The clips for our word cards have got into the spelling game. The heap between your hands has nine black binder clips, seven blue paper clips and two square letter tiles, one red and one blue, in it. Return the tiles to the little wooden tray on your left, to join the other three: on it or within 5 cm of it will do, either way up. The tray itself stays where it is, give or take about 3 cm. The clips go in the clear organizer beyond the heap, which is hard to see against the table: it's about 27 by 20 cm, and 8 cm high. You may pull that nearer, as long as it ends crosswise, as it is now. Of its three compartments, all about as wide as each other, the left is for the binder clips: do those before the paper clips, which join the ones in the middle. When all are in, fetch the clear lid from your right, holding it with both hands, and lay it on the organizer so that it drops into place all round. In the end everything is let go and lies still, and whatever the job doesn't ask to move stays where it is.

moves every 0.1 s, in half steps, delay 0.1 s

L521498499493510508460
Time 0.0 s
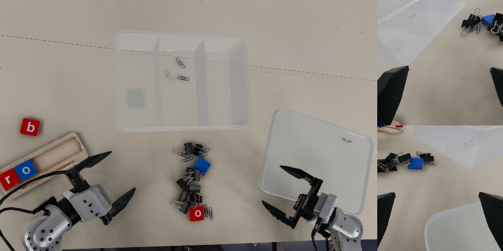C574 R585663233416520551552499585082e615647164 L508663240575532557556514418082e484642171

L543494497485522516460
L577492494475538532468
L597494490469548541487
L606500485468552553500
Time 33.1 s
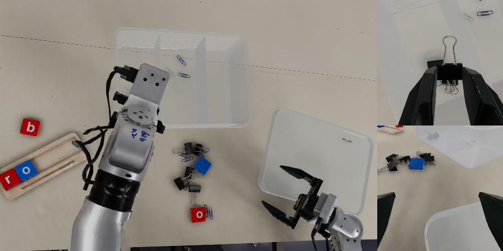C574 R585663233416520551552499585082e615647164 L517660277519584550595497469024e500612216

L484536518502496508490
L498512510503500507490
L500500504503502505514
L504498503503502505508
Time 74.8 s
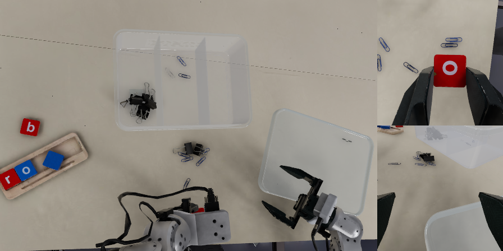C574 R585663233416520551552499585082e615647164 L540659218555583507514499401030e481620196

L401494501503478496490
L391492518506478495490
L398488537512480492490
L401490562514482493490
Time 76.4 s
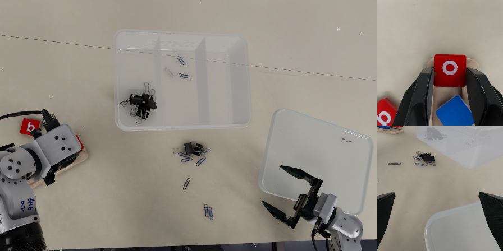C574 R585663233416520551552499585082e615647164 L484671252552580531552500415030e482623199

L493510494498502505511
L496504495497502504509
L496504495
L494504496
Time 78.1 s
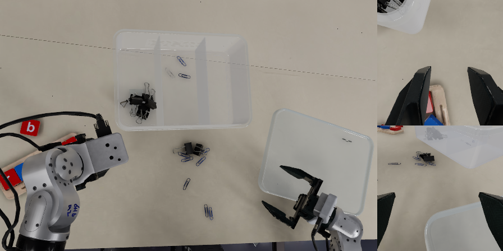C574 R585663233416520551552499585082e615647164 L504660246541590513525503403037e480615198

L610508485501544548500
L605512492505542553500
L601514503512538558500
L596516512517536563500
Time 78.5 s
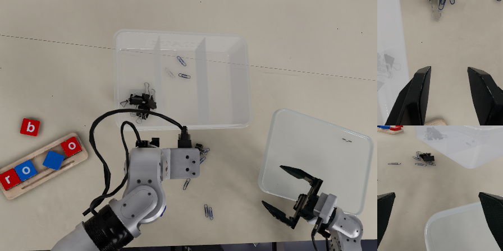C574 R585663233416520551552499585082e615647164 L528660245516598508494509401037e493614210

L593518523522534565500
L586518532525532566500
L565512534524522555500
L544506532521516543500
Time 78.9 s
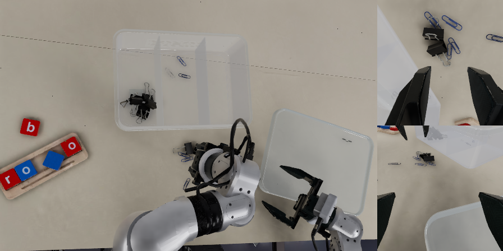C574 R585663233416520551552499585082e615647164 L548664248480596521463513408037e518611219

L516502524513506523500
L505498515507502510500
L499494512
L502494508
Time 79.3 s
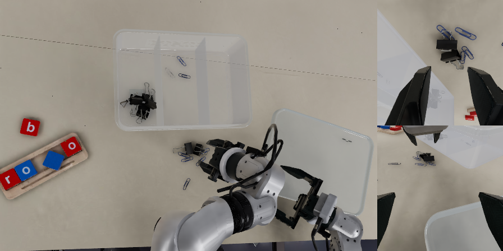C574 R585663233416520551552499585082e615647164 L549664249474593524461512409037e527611219

L505494506
L504496505
L504496505
L504498503
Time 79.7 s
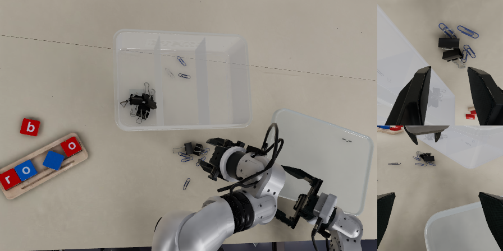C574 R585663233416520551552499585082e615647164 L549664250474593525460513409037e527611219

hold
hold
hold
L501522502
L498546505
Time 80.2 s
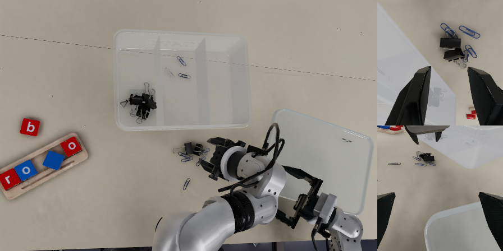C574 R585663233416520551552499585082e615647164 L550665250474593526460514409037e527613218

L495556504
L494552505
L495532504
L495518503
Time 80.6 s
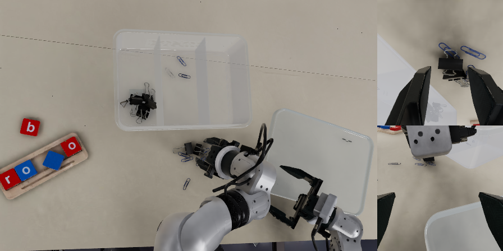C574 R585663233416520551552499585082e615647164 L550673251475593526460514409037e529617217

L496508500501500502464
L496508497500500500464
L496506495498500501477
L496506495498500501477
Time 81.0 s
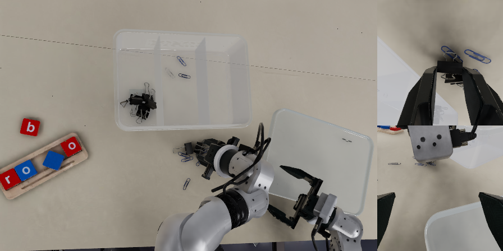C574 R585663233416520551552499585082e615647164 L550673251475593527460516409025e529618217

L496506495498500501477
L496486495
L496468495
L499438494
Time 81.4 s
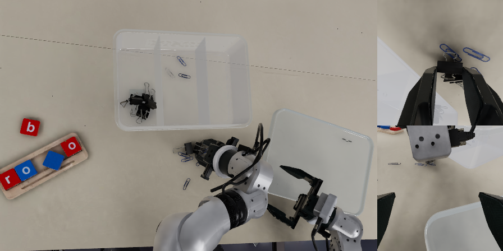C574 R585663233416520551552499585082e615647164 L549672251474593526460515409025e528615218

L504420489
L505430482
L506446475
L504470480
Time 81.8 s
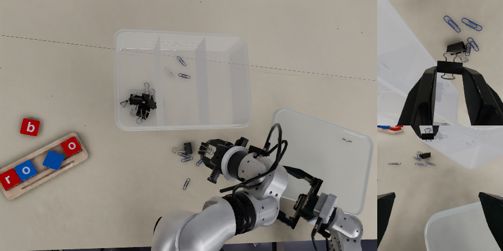C574 R585663233416520551552499585082e615647164 L549660249474593527459514410025e526608219

L502484490
L503494496
L503494501
L503494501
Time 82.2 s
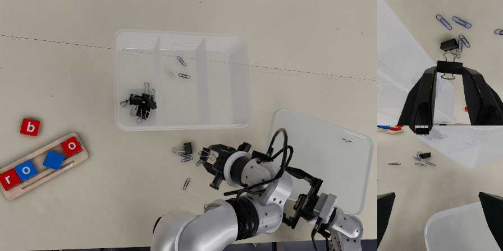C574 R585663233416520551552499585082e615647164 L549658248474593526459514410025e526606219

L503494501
L504494503
L503496501
hold
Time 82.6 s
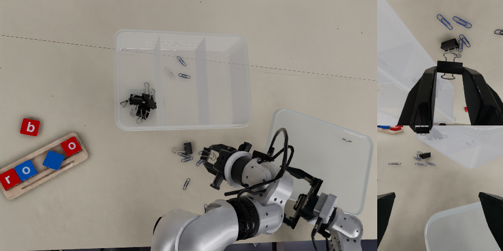C574 R585663233416520551552499585082e615647164 L549658248474593526460514409025e525606219

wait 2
L495492503501486488490
L489486505501476475490
L481478507501458455490
L478474506499450443490
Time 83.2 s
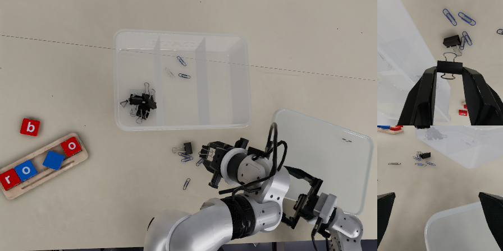C574 R585663233416520551552499585082e615647164 L546655249483596524476519405025e520606219

L479468508500442436490
L482464509504442434490
L480460509507442435490
L477456513509442434490
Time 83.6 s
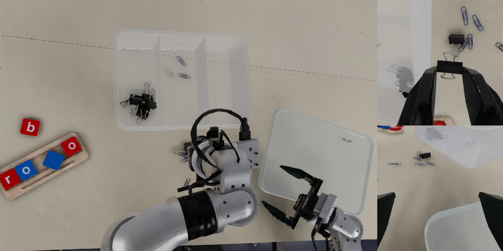C574 R585663233416520551552499585082e615647164 L540650251511596524521521405025e506609218

L475454516511440435490
L469454519514438436490
L466456512515436438490
L469460504515436438490
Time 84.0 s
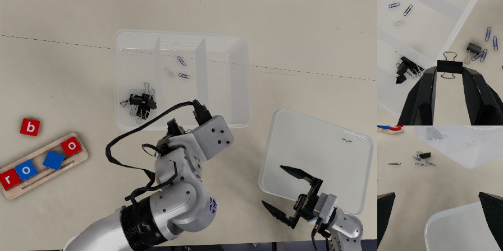C574 R585663233416520551552499585082e615647164 L531644256530586542562515423025e495615212

L450462515523432445490
L435462531530430457490
L431488555521428475490
L435514573508432485490e497508495
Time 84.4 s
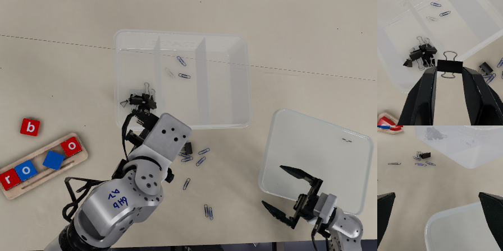C574 R585663233416520551552499585082e615647164 L519641260527571565591503459024e489621207

L459552581488446497490e526488527
L470578581474460506490
L483588568471474509490
L478596552475480512490
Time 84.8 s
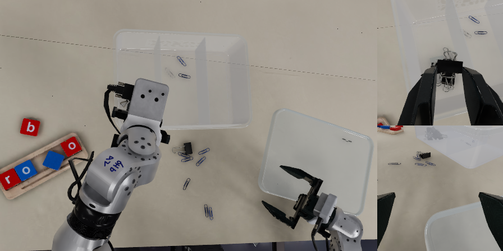C574 R585663233416520551552499585082e615647164 L516650275512577562599497484024e495619211

L480584534485488510490
L482570524493494508490
L493540514501498506490
L507516510503500505490
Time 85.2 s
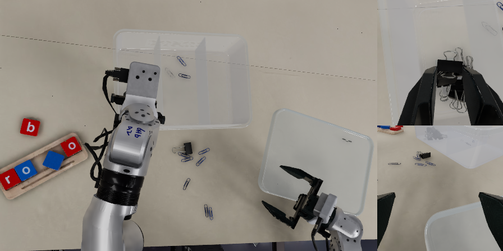C574 R585663233416520551552499585082e615647164 L514663279507582556599499490024e502618216

L509500505504502503514
L505502502502502504508
L503498501502502504505
hold
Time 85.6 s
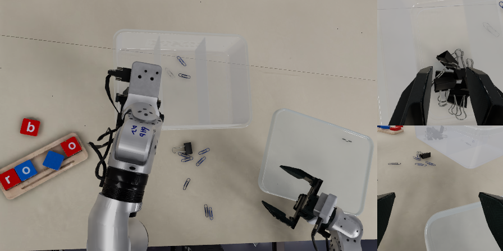C574 R585663233416520551552499585082e615647164 L514663280506582557599500490032e504618216

L504500500
L504500500
L504502500
hold
